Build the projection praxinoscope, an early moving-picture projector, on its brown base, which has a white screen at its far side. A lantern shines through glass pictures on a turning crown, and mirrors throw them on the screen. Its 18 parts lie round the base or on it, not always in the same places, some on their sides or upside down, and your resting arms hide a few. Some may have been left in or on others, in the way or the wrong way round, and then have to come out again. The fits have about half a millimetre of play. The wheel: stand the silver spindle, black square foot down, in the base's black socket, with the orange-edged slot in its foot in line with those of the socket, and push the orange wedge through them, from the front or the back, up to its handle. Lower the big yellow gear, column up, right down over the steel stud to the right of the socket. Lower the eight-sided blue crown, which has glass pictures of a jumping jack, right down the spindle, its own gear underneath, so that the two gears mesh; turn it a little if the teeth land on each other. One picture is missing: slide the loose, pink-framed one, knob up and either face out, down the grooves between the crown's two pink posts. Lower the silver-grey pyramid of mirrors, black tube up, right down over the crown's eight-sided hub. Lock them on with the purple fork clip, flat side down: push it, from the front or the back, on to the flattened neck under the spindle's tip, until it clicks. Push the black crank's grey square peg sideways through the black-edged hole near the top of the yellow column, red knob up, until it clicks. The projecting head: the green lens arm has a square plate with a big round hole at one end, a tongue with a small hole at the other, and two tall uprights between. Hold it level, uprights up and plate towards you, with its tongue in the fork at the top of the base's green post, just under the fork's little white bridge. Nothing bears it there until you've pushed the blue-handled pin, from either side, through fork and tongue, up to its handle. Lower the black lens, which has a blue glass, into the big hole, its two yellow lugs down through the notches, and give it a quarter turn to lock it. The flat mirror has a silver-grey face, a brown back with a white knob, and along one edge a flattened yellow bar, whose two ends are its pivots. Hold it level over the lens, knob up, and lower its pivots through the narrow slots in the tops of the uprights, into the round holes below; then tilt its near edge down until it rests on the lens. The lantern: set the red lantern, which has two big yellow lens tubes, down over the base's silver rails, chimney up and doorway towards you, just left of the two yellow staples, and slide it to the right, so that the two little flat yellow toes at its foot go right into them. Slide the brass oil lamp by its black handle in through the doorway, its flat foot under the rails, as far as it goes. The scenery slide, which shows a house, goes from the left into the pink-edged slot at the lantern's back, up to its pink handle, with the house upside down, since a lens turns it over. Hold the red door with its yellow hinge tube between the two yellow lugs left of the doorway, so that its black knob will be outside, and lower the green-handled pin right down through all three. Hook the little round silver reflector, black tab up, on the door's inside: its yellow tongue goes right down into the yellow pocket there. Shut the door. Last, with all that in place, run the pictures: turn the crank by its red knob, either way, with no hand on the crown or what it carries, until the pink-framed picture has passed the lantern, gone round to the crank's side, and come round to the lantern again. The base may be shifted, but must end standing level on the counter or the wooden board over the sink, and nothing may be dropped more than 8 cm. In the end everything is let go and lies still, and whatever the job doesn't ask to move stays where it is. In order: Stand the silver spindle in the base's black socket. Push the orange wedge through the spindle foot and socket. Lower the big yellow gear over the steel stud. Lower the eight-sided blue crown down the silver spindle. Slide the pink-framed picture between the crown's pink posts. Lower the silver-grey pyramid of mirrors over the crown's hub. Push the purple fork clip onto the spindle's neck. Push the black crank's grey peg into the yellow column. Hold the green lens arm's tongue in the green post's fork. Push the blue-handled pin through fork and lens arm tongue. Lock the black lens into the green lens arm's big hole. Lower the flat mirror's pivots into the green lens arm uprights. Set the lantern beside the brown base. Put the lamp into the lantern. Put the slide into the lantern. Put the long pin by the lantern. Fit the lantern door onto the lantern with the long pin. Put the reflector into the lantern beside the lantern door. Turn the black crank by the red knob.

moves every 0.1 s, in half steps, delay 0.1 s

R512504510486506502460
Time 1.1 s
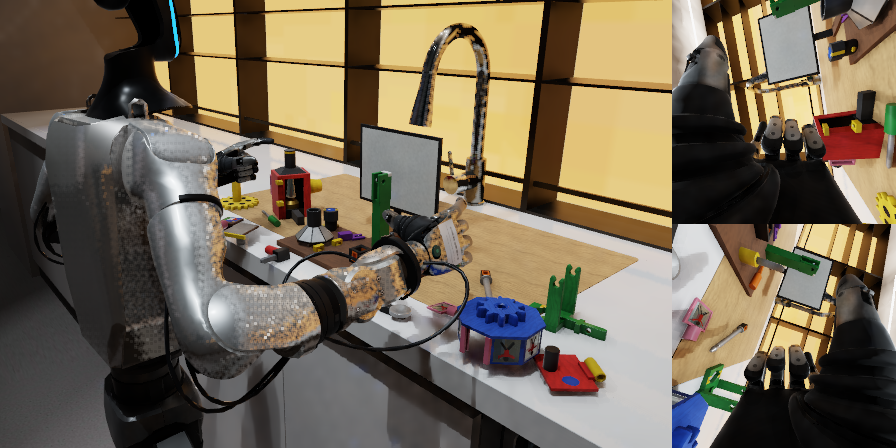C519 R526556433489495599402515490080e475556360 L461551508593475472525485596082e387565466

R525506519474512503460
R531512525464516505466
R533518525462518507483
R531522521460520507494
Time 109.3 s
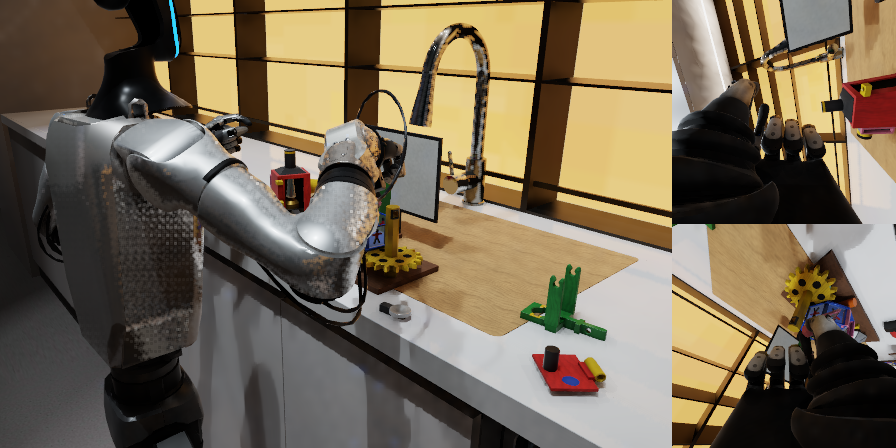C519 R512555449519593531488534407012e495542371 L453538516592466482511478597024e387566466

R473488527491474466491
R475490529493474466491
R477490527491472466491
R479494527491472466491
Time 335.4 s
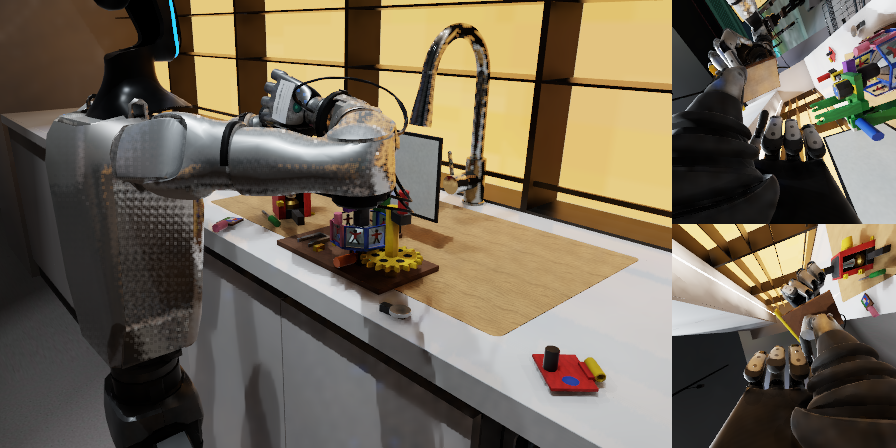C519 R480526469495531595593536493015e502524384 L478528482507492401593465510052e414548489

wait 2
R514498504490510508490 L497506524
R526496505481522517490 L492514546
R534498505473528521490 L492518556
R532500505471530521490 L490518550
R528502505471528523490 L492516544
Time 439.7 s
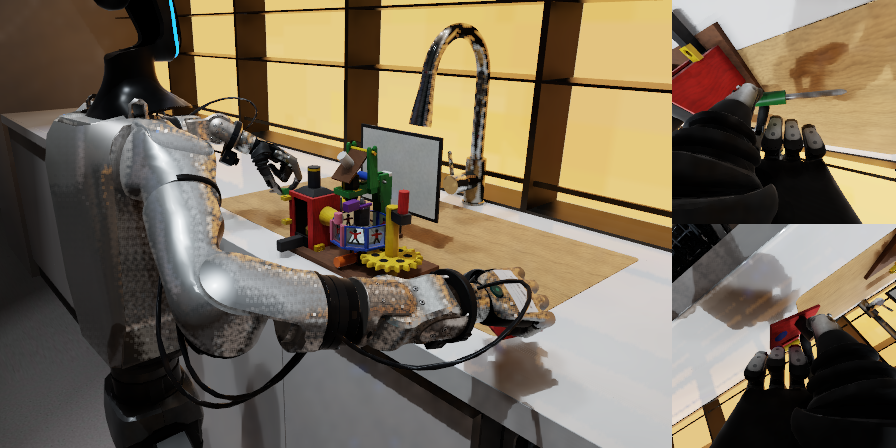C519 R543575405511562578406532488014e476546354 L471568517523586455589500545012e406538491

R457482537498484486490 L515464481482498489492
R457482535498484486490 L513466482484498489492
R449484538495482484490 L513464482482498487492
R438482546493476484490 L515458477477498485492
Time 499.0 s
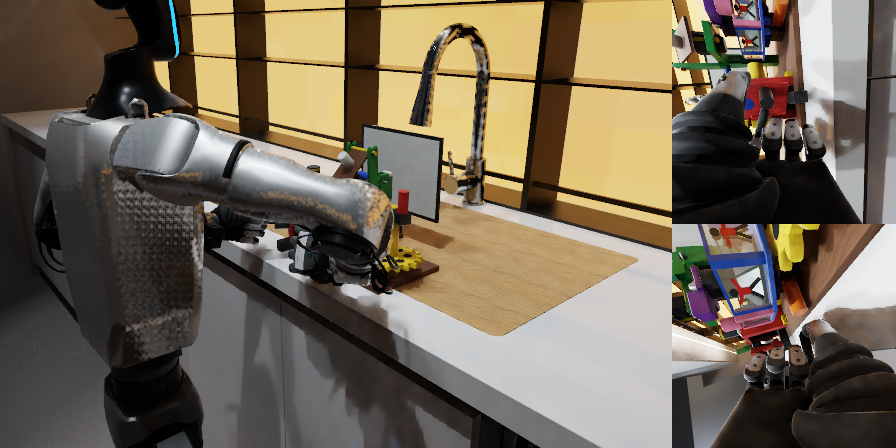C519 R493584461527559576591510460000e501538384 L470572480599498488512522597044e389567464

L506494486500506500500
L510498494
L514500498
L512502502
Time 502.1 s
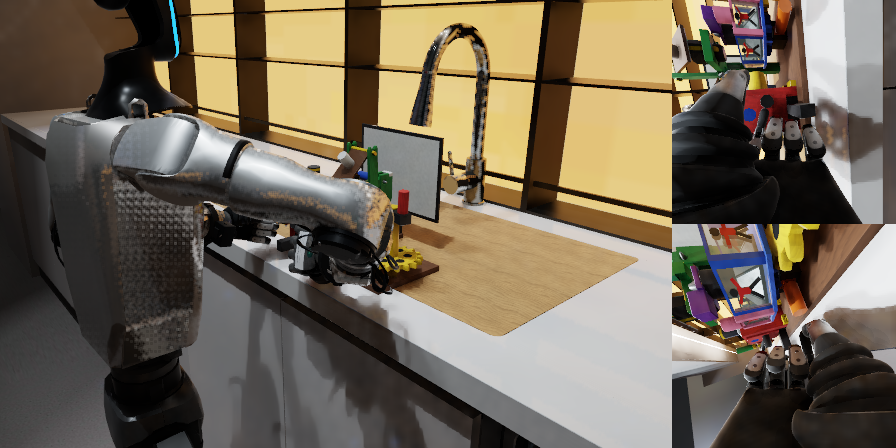C519 R493584461527559576591510460000e501538384 L475572480599499485515523596046e393569466

L484488493502502498496
L484488495
L484488497
L484490497
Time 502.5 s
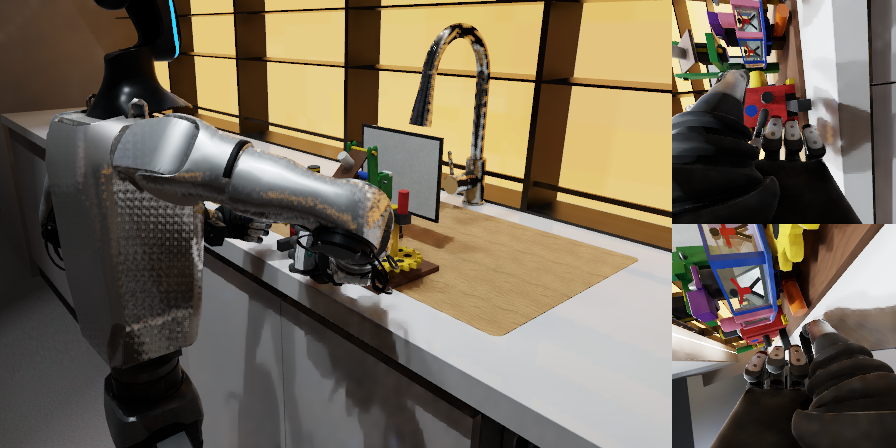C519 R493584461527559576591510460000e501538384 L472571479599500484515522596046e390567466

L488492496
L492492496
L498492496
L498494498
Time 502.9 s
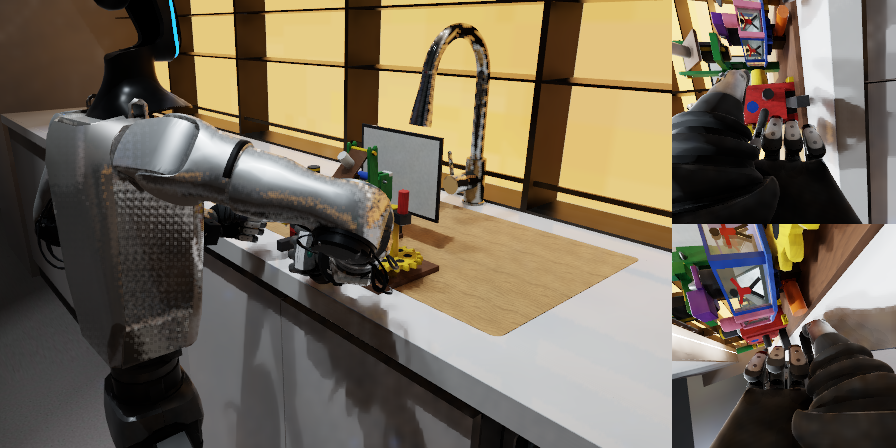C519 R493584461527559576591510460000e501538384 L470571479599499484515522596046e388566465

L498494498
L498494498
L500496498
hold
hold
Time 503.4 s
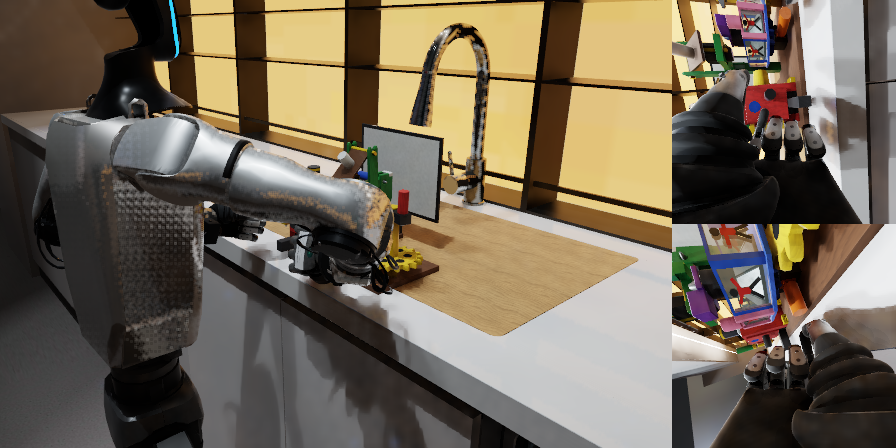C519 R493584461527559576591510460000e501538384 L470570479599498484516522596046e388566465

hold
R504502504
R508502508
R508502508
R510500508
R510498508
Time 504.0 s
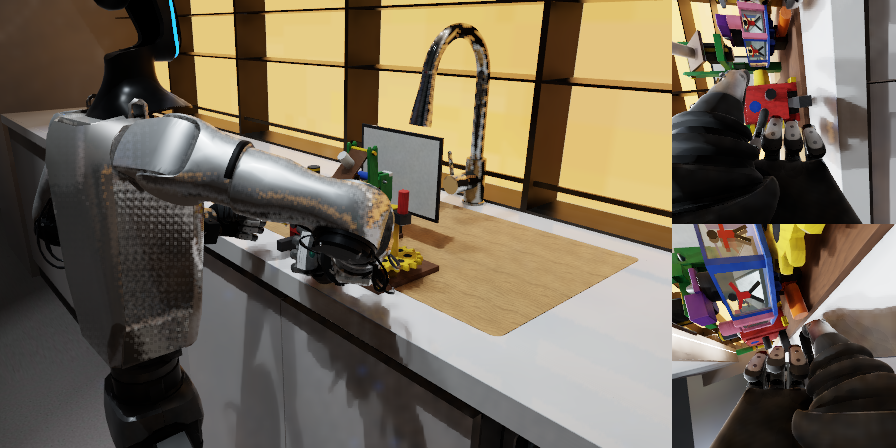C519 R494585462527559576591510460000e501539385 L470570479599498484516522596046e388566465

R512496508
R512492510
R512492510e504488514
R510492510e504486514
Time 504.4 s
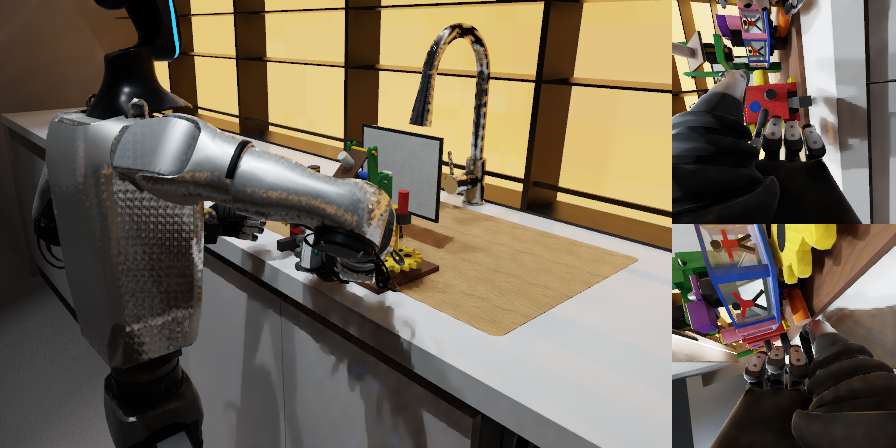C519 R495584463527559576591510460000e501538386 L470570479599499484516522596046e388566465

R510496506
R510500502
R512496506
R514496508
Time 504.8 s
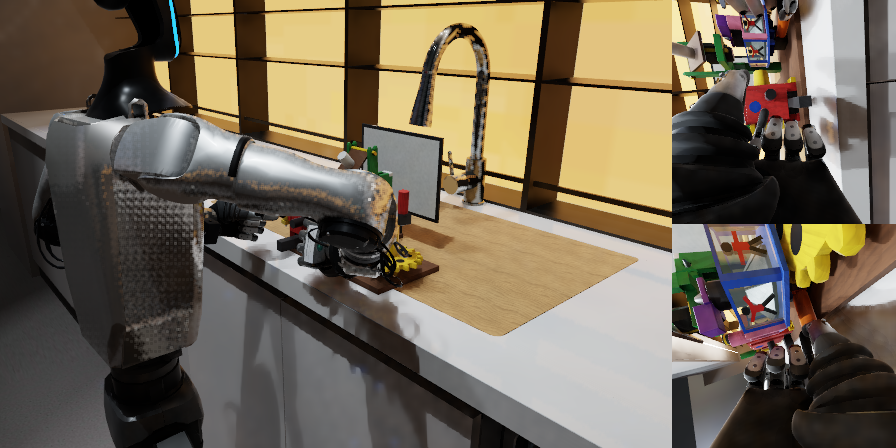C519 R496583464526559577591511461000e502537388 L470570479599499484516522596046e388566465

R512496506
R510496506
R510496506502506498500
R510496506502506498500
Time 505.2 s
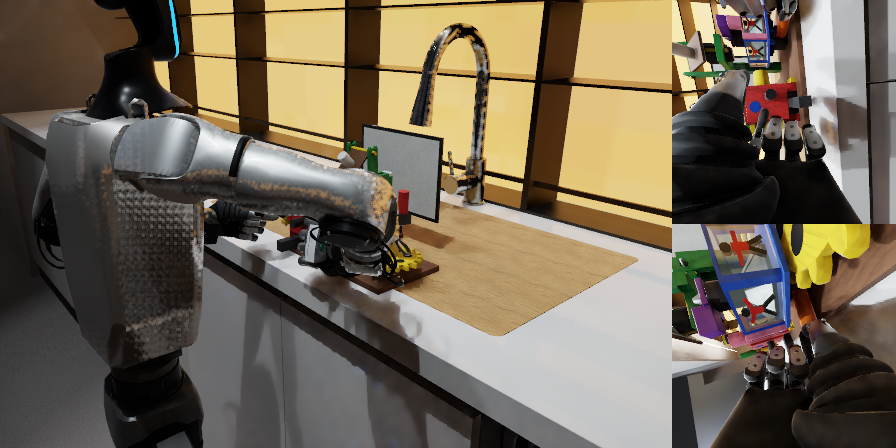C519 R496583464524560577592512462000e502537389 L470570479599499484516522596046e388566465

R510494506502506498500
R500500500500500500500
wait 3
R506500502
R506498502
R504498504
R506498504
R508496504
R508496506
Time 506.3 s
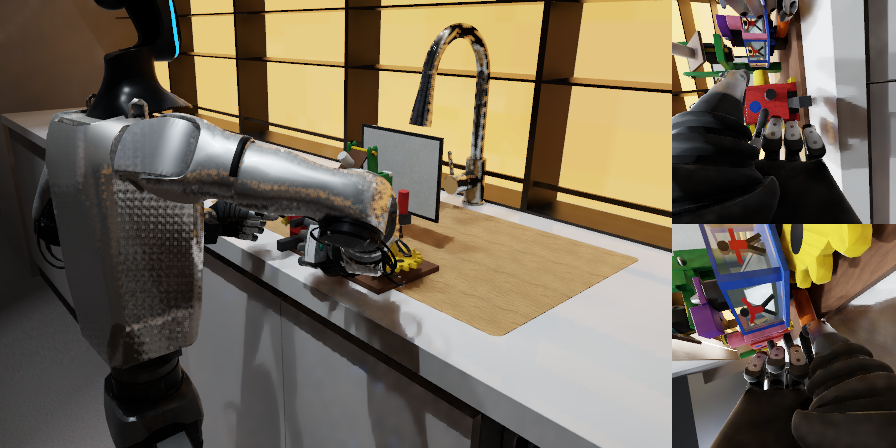C519 R496583465523560577592512463000e502537389 L470570479599499484516522596046e388566465

R508496504
R508496504
R508496504
R508496504
R508496504
R506496504
R506496504
R506496504
R500496496
R496496492502506498500
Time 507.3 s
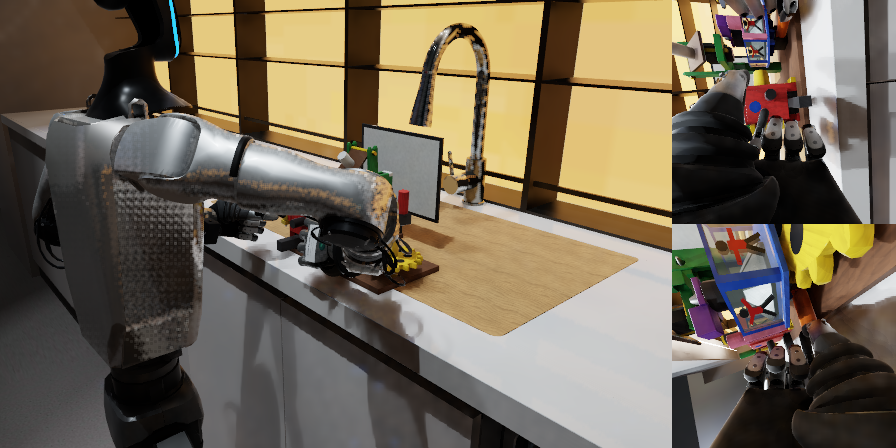C519 R496583465523560576592512463000e502537389 L470570479599499484516522596046e388566465

R490494488502506498500
R492498488
R488502486
R481506485500498498500
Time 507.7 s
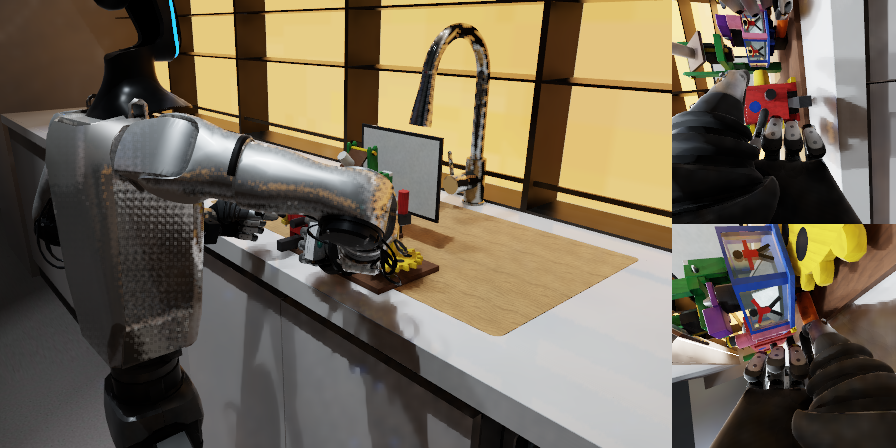C519 R497582464528559576590511458000e502536387 L470570479599499484516522596046e388566465

R479506481
R477506481
R481506485
R486506488
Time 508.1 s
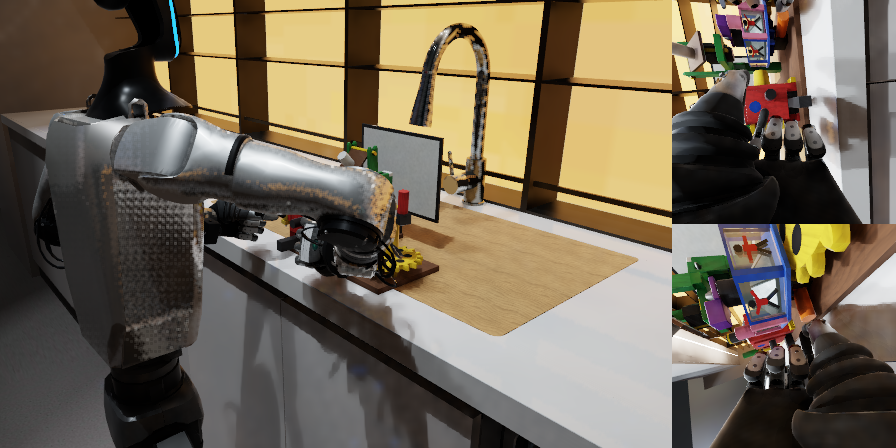C519 R495582462530558576590510457000e502536386 L470570479599499484516522596046e388566465

R488506492
R490506492
R490506492
R490506492
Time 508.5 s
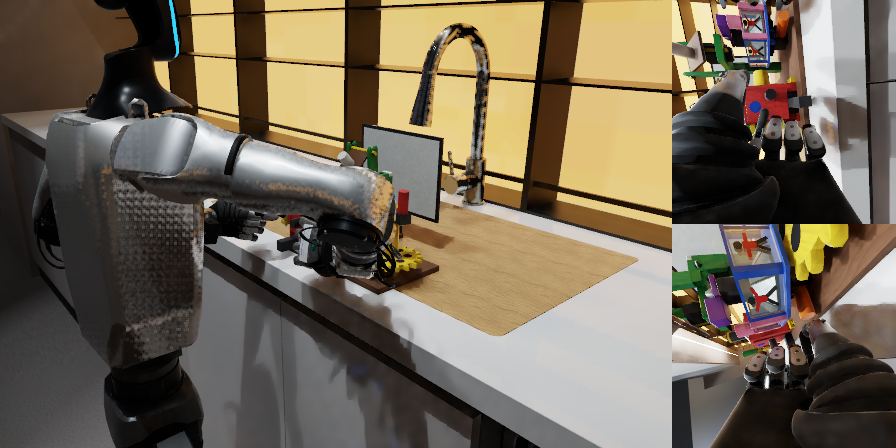C519 R495582462530558576590510457000e502536385 L470570479599499484516522596046e388566465

R490506494
R494504496
hold
hold
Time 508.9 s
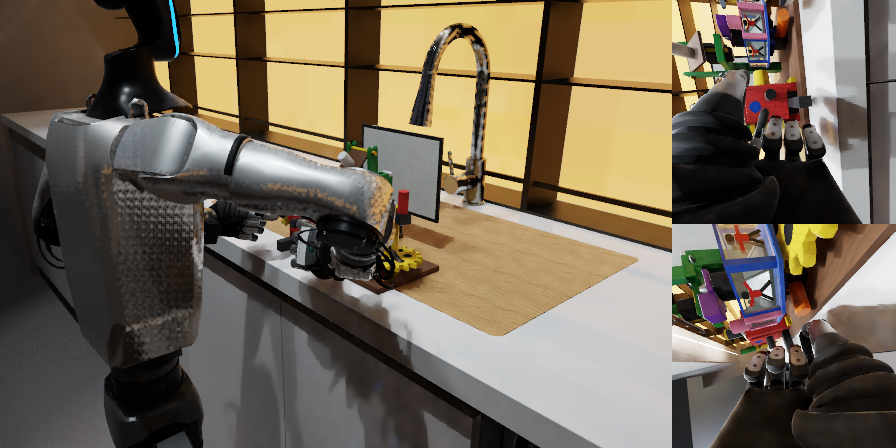C519 R494583461528559576590510459000e502536385 L470570479599499484516522596046e388566465

hold
hold
R498494498496514508526 L491502522500500500460
R496488496493528518526 L482504545500502500460
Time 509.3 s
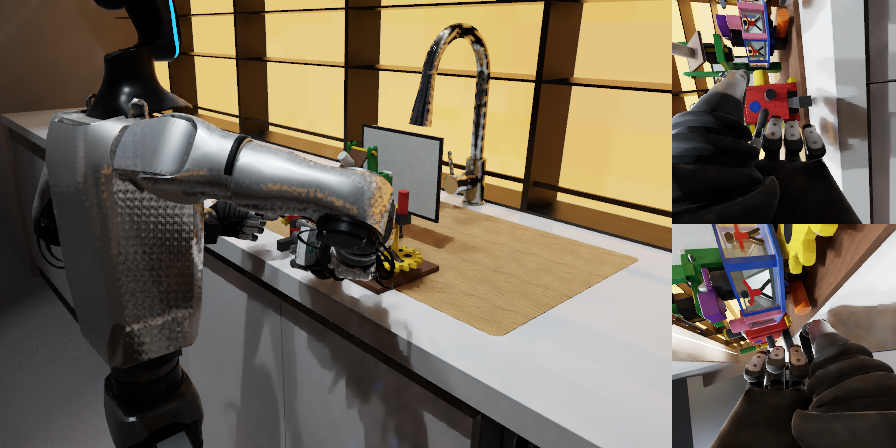C519 R494583461529559576590510458004e502536385 L470570479599499484516522596031e388565466

R492486496491536526516 L476506561490508510487
R492482498491538528500 L476502563483512521500
R490482496491538526500 L480500561477516527500
R490482494491538526500 L482504557473516529500
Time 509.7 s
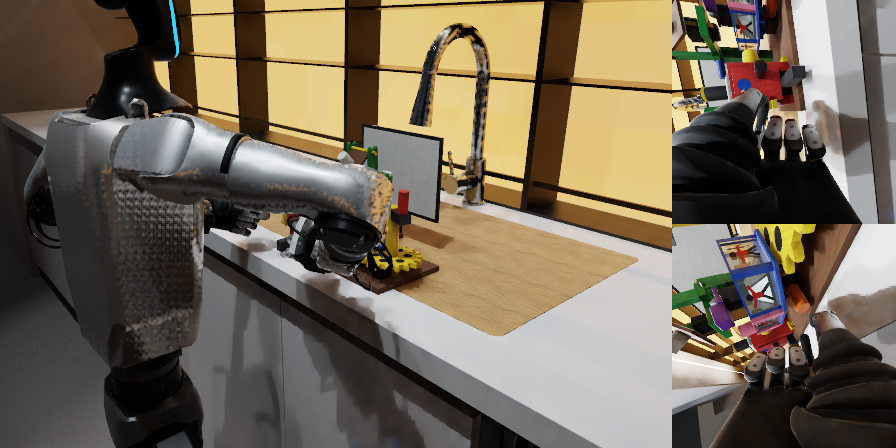C519 R493580460535567566578518440022e501534382 L466571489597507478520528594000e384558471

R488480494491536528500 L488502556473516529500
R492478496491538528500 L492502556473516529500
R492476496491538528500 L498502556473514531500
R492476494491538526500 L502504554473514531500
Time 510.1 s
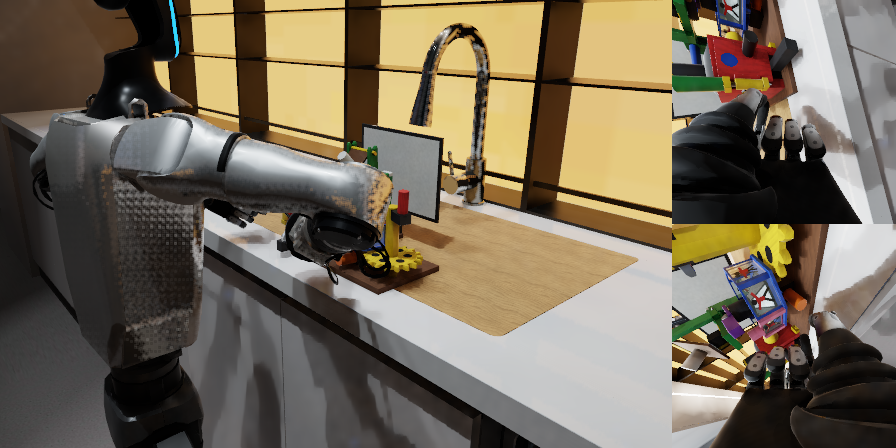C519 R491578458538576553559524423022e501533381 L464572498591520464524545586000e384547479

R494476492493538526500 L503508542477510527500
R494474492493538526500 L501514532479506525500
R496474492493538526500 L501512526483504521500
R496472494491536528500 L503508524485506519500
